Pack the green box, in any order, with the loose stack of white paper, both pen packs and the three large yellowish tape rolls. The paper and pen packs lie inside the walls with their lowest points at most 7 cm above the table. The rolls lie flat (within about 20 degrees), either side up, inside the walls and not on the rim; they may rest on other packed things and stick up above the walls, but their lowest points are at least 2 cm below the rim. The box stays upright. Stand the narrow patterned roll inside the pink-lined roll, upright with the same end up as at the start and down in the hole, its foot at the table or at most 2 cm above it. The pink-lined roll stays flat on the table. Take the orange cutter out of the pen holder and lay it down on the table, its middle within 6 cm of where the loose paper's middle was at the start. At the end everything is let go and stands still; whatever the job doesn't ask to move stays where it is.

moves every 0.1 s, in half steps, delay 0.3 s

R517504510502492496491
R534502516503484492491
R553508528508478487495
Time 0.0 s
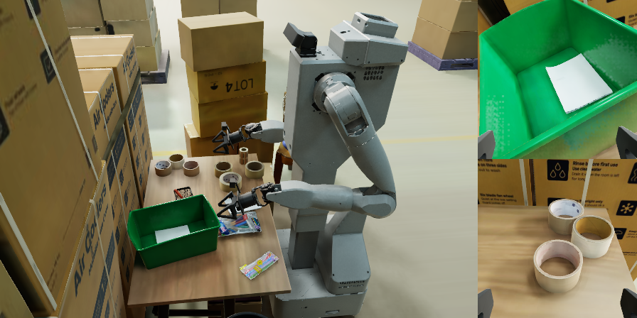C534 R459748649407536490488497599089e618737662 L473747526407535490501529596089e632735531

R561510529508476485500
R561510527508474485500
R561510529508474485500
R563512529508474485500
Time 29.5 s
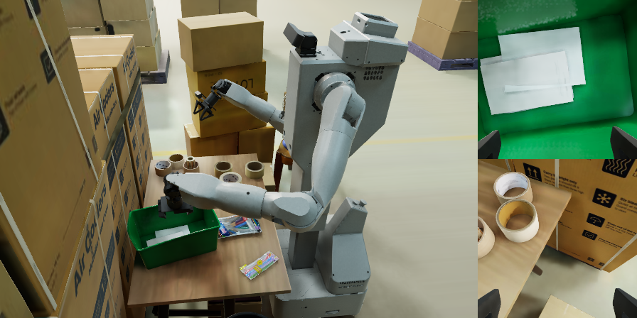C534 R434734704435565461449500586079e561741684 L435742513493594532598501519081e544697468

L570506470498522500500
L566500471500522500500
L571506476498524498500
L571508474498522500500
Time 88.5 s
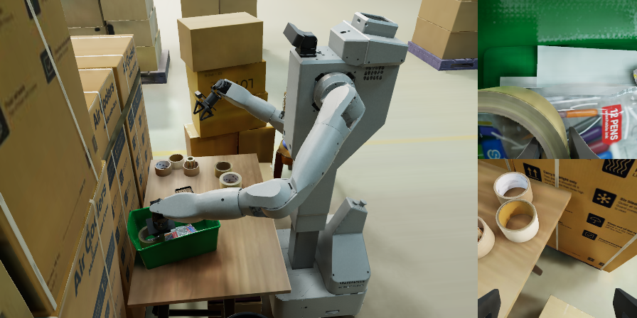C534 R434734704435565461449500586079e561741684 L415770516484591539593500537019e526691475

L500504498500500500516
L500504498
L500506496
L500504498
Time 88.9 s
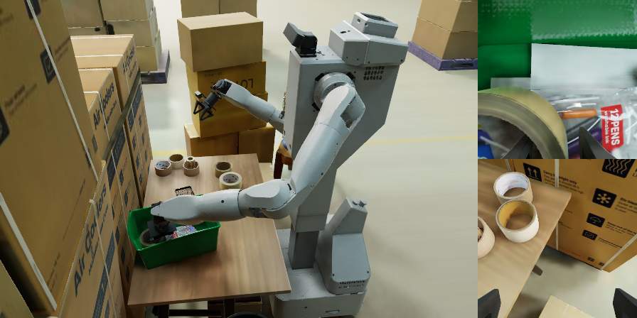C534 R434734704435565461449500586079e561741684 L416773517485591540593499537035e526692476

hold
L502474498
L502446498
L501416494
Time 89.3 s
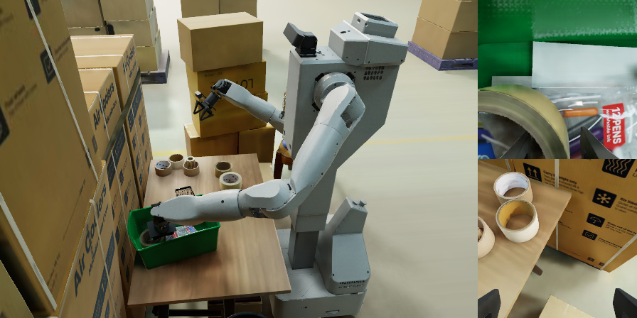C534 R434734704435565461449500586079e561741684 L416773516485591540593499537036e526692476

L493398487
L493392491
L497396494e502446468
L498412498e499450472
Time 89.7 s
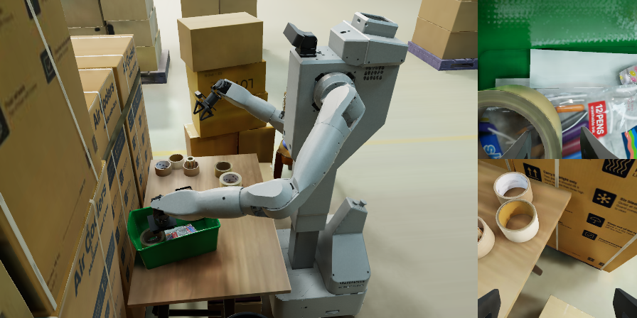C534 R434734704435565461449500586079e561741684 L416763517486591539593499536036e527688473

L497418494
L494448495
L500482496
hold
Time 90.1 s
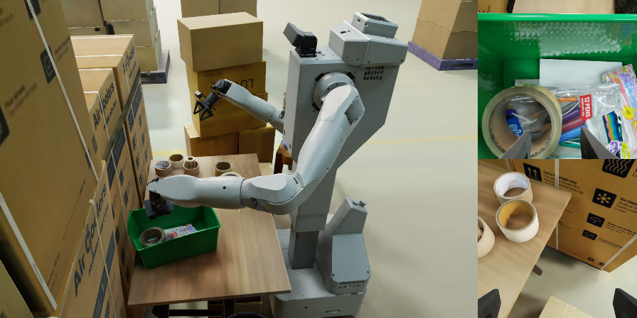C534 R434734704435565461449500586079e561741684 L416744517485591539593500536036e528680468

L506508499
L506506499
L504504498
L502504500
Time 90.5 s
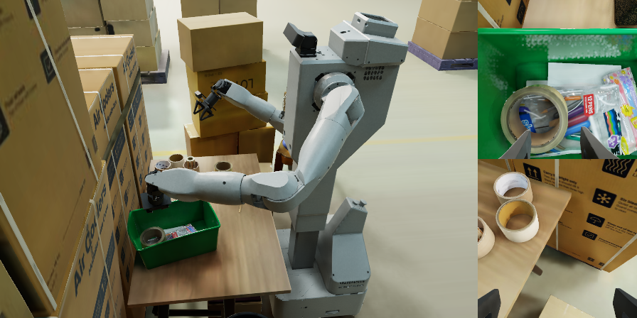C534 R434734704435565461449500586079e561741684 L414738516483590539593502536036e527677466

L502502500
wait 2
L508502519500500500508
L516506538500502500508
L524508557502504500505
L525508565504504502500
L526508569504506502500
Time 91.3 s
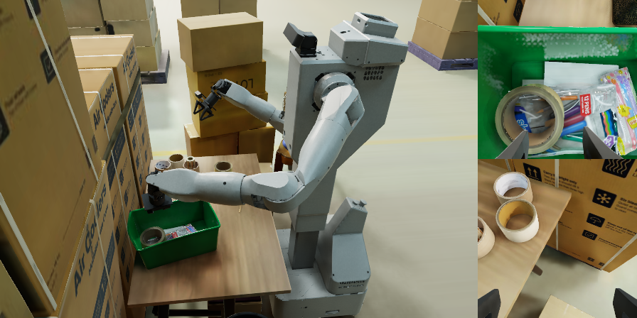C534 R434734704435565461449500586079e561741684 L415739517484591539593500537040e528677466

L529508568502506500500
L527506567502504500500
L526506569504504502500
L526508569504504502500
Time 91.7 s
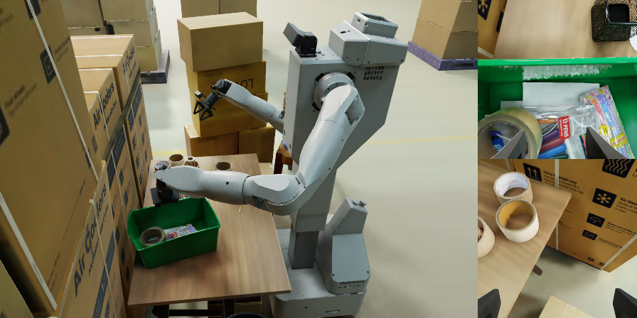C534 R434734704435565461449500586079e561741684 L421741530485590541594500534044e529680467

L528510570502504500500e493502507
L526508571502506500500e489500507
L526506569502506502500
L516492568503504506500
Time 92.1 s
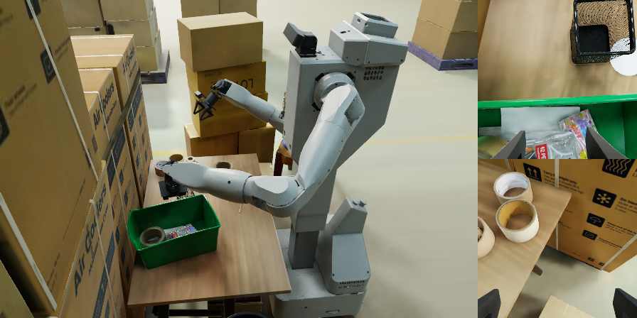C534 R434734704435565461449500586079e561741684 L427743543486589543595499532044e529683468

L524500569504504502500
L526508569504506500500
L530514570504506500500e486508515
L530512570e484504514
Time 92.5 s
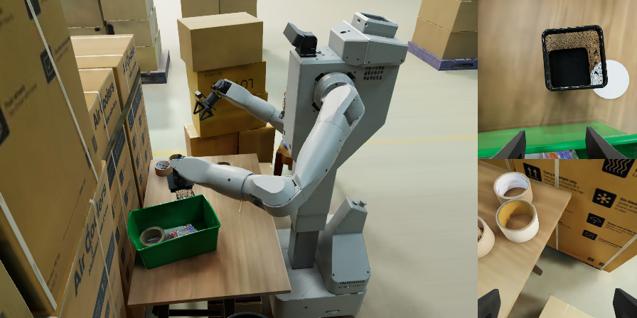C534 R434734704435565461449500586079e561741684 L431744556486588545596500529044e528684470

L527506567502504500500
L518500569504506504500
L520506571504506504500
L524514569504504502500
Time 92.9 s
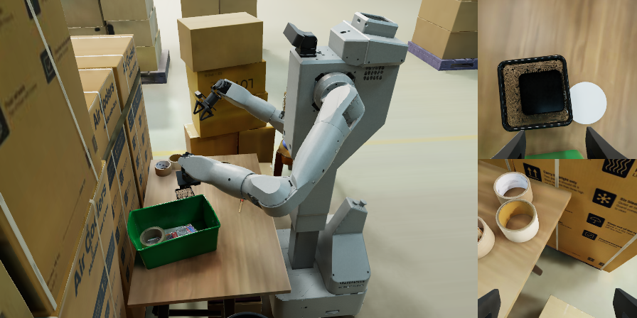C534 R434734704435565461449500586079e561741684 L439749569489588547596498527044e526687473

L529520568504504500500e481510524
L533522568504506498500e479506524
L527516565502506500500
L510502570503504506500
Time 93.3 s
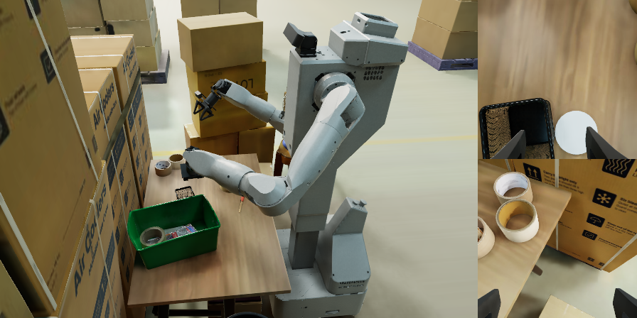C534 R434734704435565461449500586079e561741684 L442749582488586549597500524044e523691478

L520510571504504504500
L526518569504504502500e478510532
L533526568502506500500e478508532
L527518567502506500500
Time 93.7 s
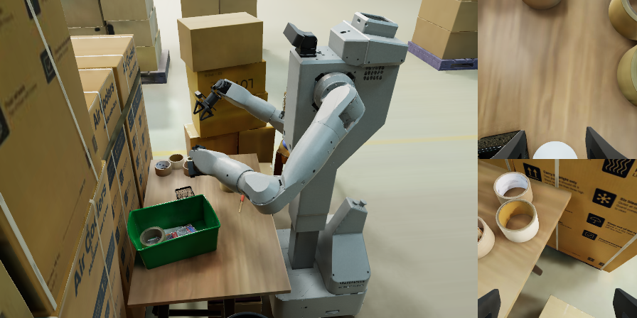C534 R434734704435565461449500586079e561741684 L447753595489585551598500521044e520693483

L514506570504504504500
L518512569504504504500
L525520565504504502500e478506536
L529526566504504500500e476504535
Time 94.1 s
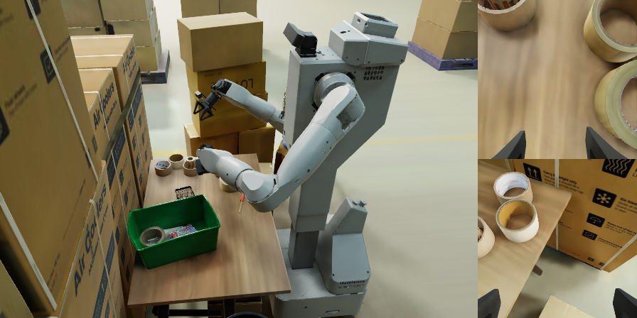C534 R434734704435565461449500586079e561741684 L455759608492585553598498518044e518697489

L525518563502506500500
L501496542504504504500
L502498536
L506508533
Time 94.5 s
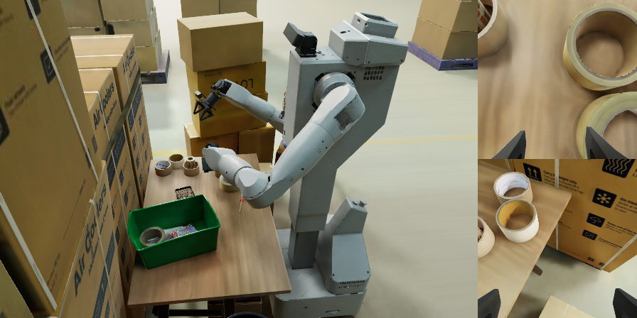C534 R434734704435565461449500586079e561741684 L461764620494584554599497515044e515699496

L506510533502502502500
L513506532e486496519
L507506523e486494515
L502504518
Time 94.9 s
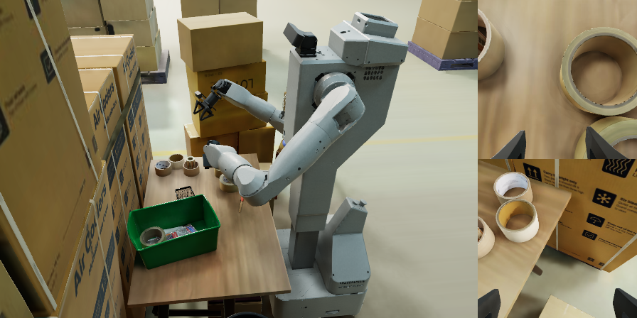C534 R434734704435565461449500586079e561741684 L461764627493583556599499514044e513701501

L490494517
L496496518
L502500516
L502502516502502502500
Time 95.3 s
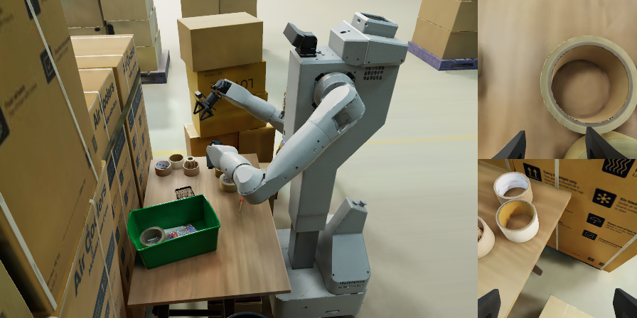C534 R434734704435565461449500586079e561741684 L465767632495583556599498513044e512702504

L501502512
L497500506
L498498504
L496498502
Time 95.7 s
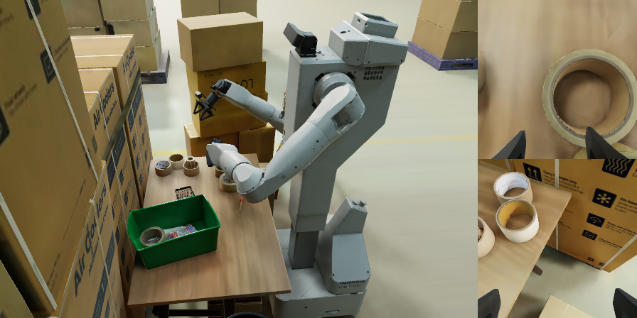C534 R434734704435565461449500586079e561741684 L464766634494582557599499512044e511702506

L496498502
L496498502
hold
L495512509
L490524517500500504500
L493536527
L498540532
L499540530
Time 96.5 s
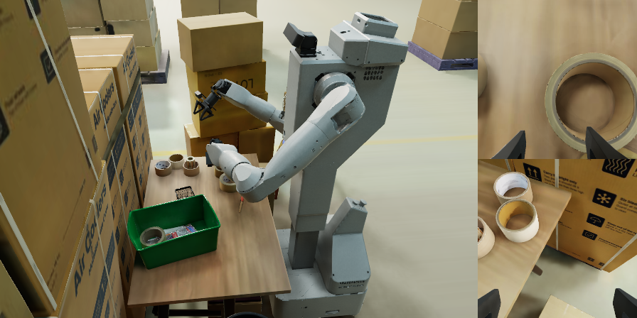C534 R434734704435565461449500586079e561741684 L463768636493582557599500512044e511703507

L495536528
L495534526
L497534526
L500524520
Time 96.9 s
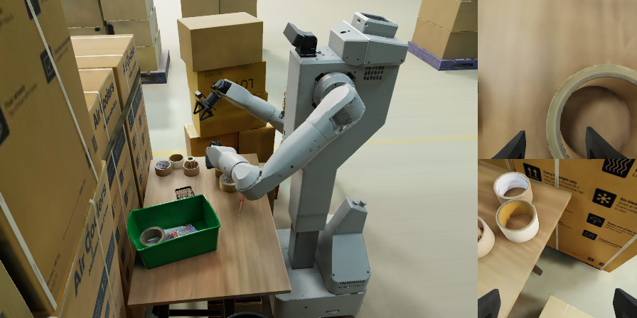C534 R434734704435565461449500586079e561741684 L462775641493582557599501512044e510706514

L500516514
L499506506500500500460e509514509
L500502502500500502460e510512503
L502506498500500500471
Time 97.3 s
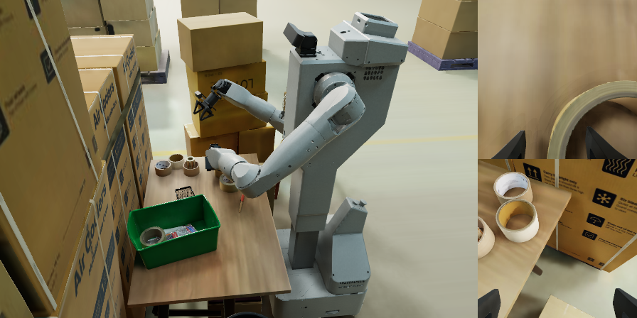C534 R434734704435565461449500586079e561741684 L461781645493582557599500512044e510708519

L504508496498500498482
L504506496498500500482
L504506496498500500482
L502482502
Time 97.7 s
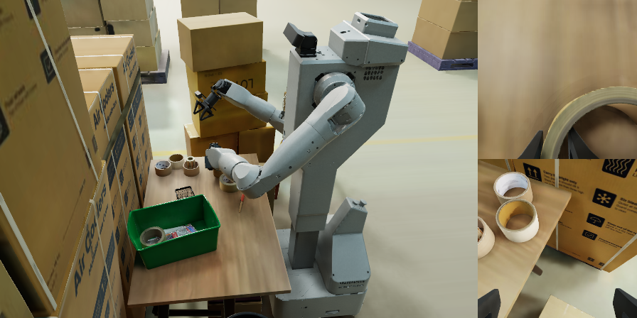C534 R434734704435565461449500586079e561741684 L460780646492581558599501512019e511709520

L501458508
L494430513
L492412517
L481406512
L483416508
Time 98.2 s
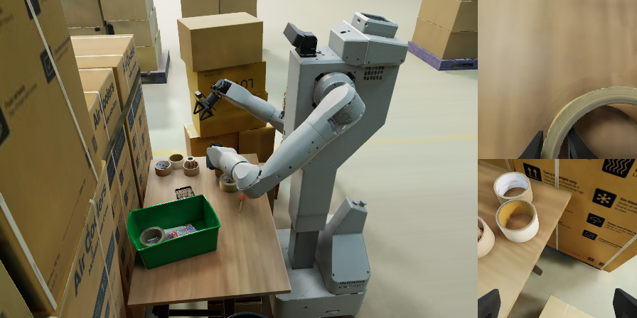C534 R434734704435565461449500586079e561741684 L463779646493583555599500512019e510709520

L492454503e481472492
L496480502e487480494
L492490499
L490486503
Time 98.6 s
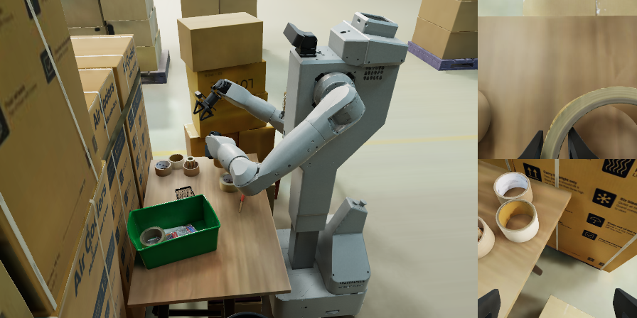C534 R434734704435565461449500586079e561741684 L461764648493583556599501512019e507705519

L494488503
L494488503
L496492504
L498494502
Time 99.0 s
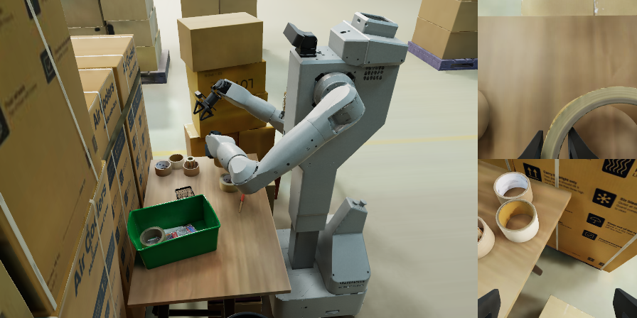C534 R434734704435565461449500586079e561741684 L462764648493583555599500511019e506703518

L500496502
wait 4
L492492481500502500490
L488484462500504500490
L479480439500506500490
L474478429
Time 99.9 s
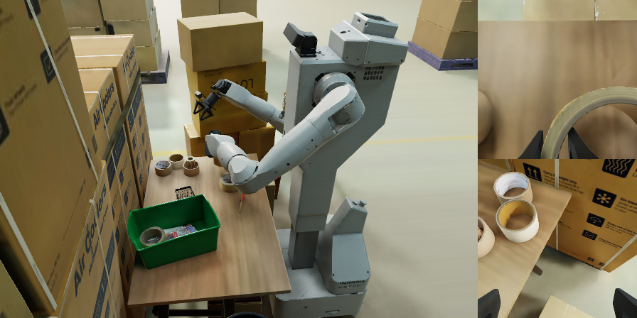C534 R434734704435565461449500586079e561741684 L461763648493582557599501511019e506702517

L474478427498504502490
L478478429498508500490e494452445
L476478431498508500490e496452449
L472472430500506502490
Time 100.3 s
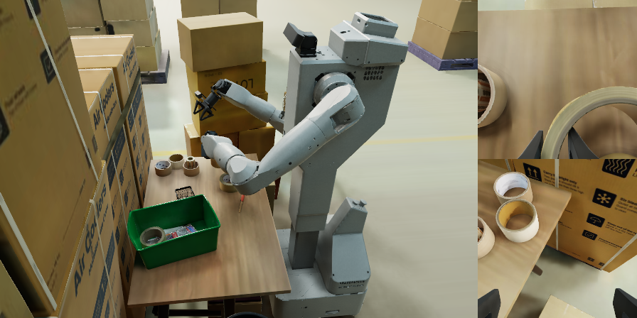C534 R434734704435565461449500586079e561741684 L459759640495582557600500508019e505698511

L474472431500506502490
L478478427498506502490
L476478427498506502490
L478478429
